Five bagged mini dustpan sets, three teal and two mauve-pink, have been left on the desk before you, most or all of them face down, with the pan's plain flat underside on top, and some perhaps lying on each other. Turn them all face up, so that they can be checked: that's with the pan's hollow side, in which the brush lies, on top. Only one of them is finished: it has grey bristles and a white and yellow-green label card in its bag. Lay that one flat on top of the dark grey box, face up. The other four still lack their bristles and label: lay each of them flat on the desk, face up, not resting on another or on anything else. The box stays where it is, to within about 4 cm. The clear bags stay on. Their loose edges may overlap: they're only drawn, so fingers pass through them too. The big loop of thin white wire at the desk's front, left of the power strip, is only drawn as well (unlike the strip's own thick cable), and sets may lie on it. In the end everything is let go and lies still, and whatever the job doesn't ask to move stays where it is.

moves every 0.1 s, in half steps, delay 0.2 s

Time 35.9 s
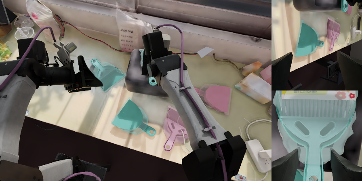C565 R521640342509576564599500486055 L463625316571560538569429484082

R493528496491494498500
R493508496492492500500
R493490496491492498500
R489468489491482498500
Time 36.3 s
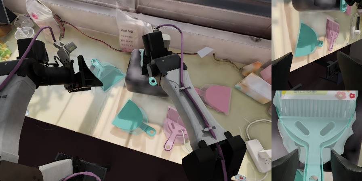C565 R521640342509576564599500486055 L463624316571559538568429483082

R486450487496470501500
R482462463494458500500
R480468441492448500500
R483478420494444502514
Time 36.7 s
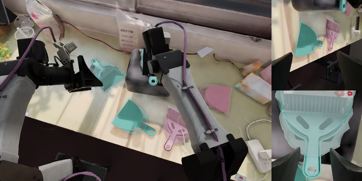C565 R521637339507579561600497492055 L463624316571559538568428483082

R483490411495442503514
R483498436495452503508
R481512437494452502500
R480522431494450502500
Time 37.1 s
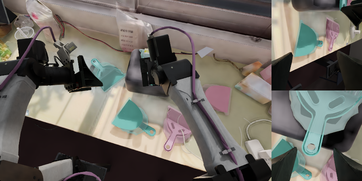C565 R521635328495581558599496514069 L463624316571559538568428483082

R484516438494458502500
R481508437495456503500
R480510431497452505500
R482510441497458505500
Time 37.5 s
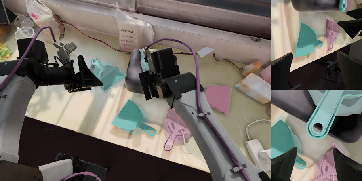C565 R521640318487584553595495531069 L463624316571559538568428483082

R478514440497456505500
R476522434495452505500
R479522437495456503500
R476526440495456505500
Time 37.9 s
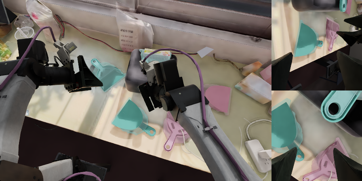C565 R521643308479585548588496547069 L463624316571559538568428483082

R475534438498454507500
R477536436495456505500
R475536436495458505500
R473532447498460507500
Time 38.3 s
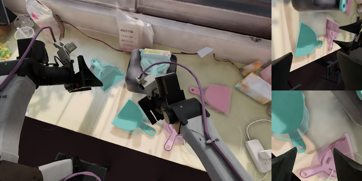C565 R520650299472587540579497561069 L463624316571559538568428483082

R476528450498464507500
R479520460498470507500
R479514466498474509500
R478510471498476509500
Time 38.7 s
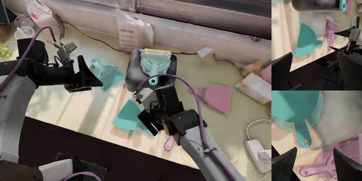C565 R520657291468588534570498572069 L463624316571559538568428483082

R478508473498478509500
R479508475498480509500
R479506477498482509500
R480502480498484509500
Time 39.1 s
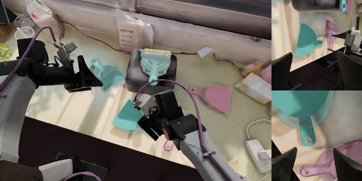C565 R519660287466589531565498576069 L463624316571559538568428483082

R480502480498484509500
R480504480498482509500
R481502482498484509500
R480500487498486509500
